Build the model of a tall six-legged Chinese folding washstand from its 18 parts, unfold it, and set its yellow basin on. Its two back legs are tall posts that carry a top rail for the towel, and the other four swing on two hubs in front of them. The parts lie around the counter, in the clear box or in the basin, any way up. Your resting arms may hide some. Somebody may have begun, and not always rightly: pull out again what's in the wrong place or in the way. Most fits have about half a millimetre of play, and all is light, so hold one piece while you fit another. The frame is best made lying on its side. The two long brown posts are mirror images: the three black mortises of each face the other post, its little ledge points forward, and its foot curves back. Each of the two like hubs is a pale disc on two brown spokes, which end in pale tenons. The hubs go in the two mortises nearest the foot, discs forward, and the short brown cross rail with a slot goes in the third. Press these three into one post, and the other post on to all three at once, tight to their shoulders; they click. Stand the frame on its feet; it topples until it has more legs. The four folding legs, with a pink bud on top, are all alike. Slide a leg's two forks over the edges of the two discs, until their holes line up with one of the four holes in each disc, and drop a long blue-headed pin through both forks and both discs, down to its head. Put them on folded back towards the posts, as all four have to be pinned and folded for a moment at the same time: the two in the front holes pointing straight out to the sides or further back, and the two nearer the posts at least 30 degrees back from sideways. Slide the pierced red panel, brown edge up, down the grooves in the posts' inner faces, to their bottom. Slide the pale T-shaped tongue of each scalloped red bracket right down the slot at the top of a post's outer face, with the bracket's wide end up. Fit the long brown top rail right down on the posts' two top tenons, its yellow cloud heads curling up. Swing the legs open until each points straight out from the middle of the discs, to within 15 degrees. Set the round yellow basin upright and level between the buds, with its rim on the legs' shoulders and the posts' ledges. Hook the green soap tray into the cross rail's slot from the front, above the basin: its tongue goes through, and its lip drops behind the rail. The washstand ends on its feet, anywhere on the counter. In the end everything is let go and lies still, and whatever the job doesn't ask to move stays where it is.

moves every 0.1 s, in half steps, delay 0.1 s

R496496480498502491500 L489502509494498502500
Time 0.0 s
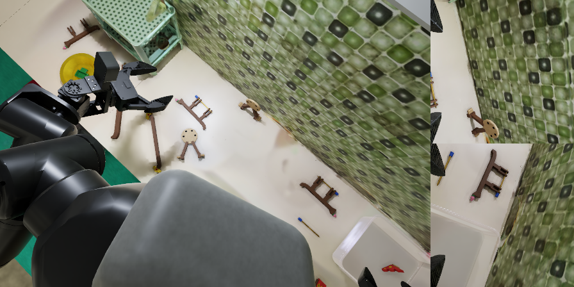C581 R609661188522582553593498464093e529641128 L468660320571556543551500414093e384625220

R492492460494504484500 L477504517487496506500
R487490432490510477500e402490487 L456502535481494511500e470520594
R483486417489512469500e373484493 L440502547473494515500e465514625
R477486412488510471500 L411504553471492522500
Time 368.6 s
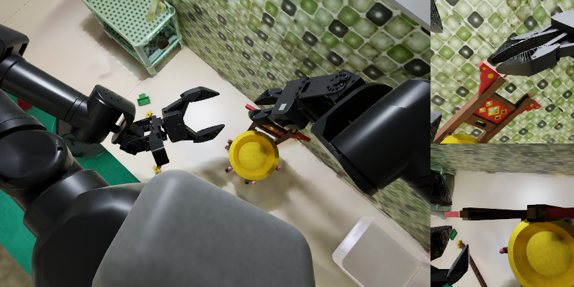C581 R525636291459588524448500415025e587559206 L510649296595510529514570430092e384590304

R533442477 L460528503502508527487
R536462471 L450536503503510534487
R535496470 L440538510503512537477
R533522471 L436544508501516541483
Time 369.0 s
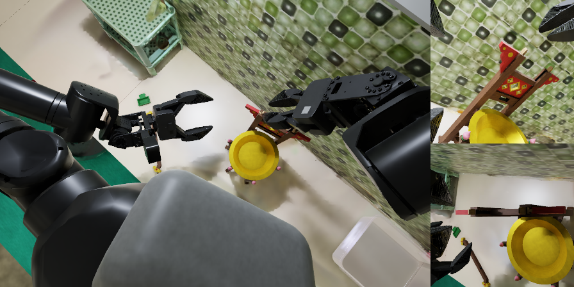C581 R532627287460588525448500415025e589555198 L501657295593530522493571430081e376583294

R523540475 L431546512504518541478
R514546483 L434544509504522541485
R503530492 L433546511501524541479
R502512496 L432546513501526538485
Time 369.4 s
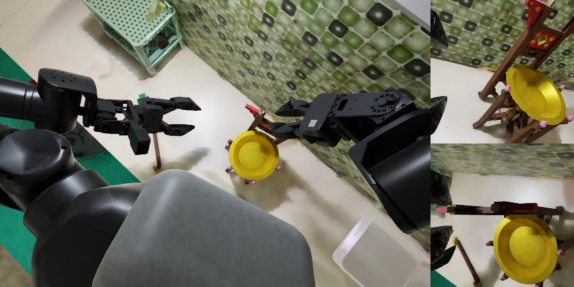C581 R536633283460588525448500415025e591558193 L487668294582557507461564434057e370573284

L431550512499528538479
L431550512497528537485
L434550512495530534485
L434550509493532532491
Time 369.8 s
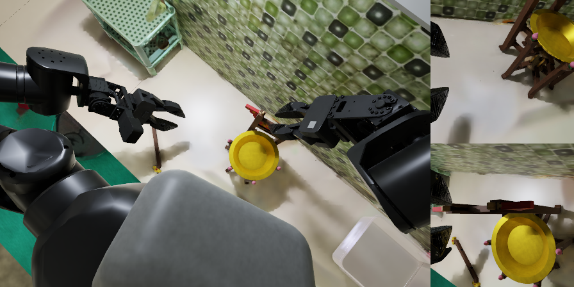C581 R536634283460588525448500415025e591559193 L472679294562578490432547443035e371570284

L435550511491532532495
L435552511489534530500
L437552510488534529500
L434552509485534529500
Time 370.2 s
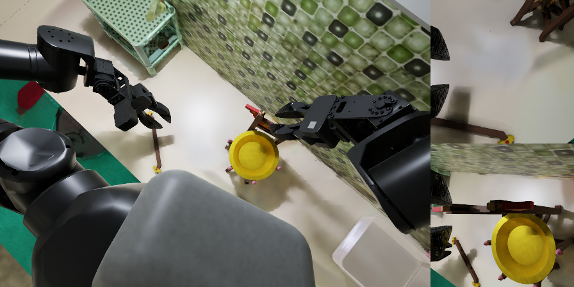C581 R536634283460588525448500415025e591559193 L458689294538588470412524459029e375574292

L441548508484532524500
L448546510484528522500
L461536507487520516500
L474526507491514511500
